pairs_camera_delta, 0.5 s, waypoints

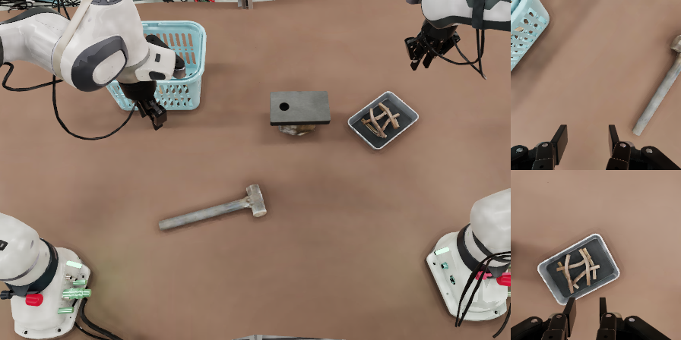R 432 -279 1052, 0 48 88, 98 -16 8, 28. L -250 -124 968, -1 47 88, 68 65 -34, 50. Camera 1071, -1 -45 -89

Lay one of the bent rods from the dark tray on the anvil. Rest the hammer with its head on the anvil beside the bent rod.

R: position x=-15 y=+34 z=+24 rotation rx=+1.3 ry=-1.7 rz=-3.4 grip=-1 | L: position x=+49 y=+53 z=+16 rotation rx=+0.3 ry=+4.8 rz=+7.5 grip=+1
